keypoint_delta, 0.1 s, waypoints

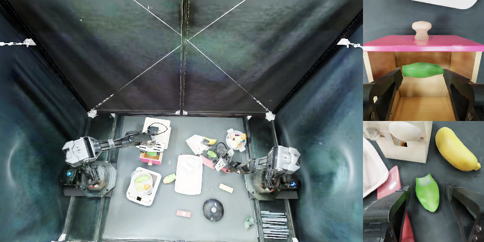R 206 1222 361, -57 60 57, 70 -1 71, 48. L -157 1181 352, 0 100 0, -99 0 16, 58. Camera 1244, 1 90 43, 100 -1 0

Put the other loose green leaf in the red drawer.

R499504500503504498502504498 L500499500540501492460501505
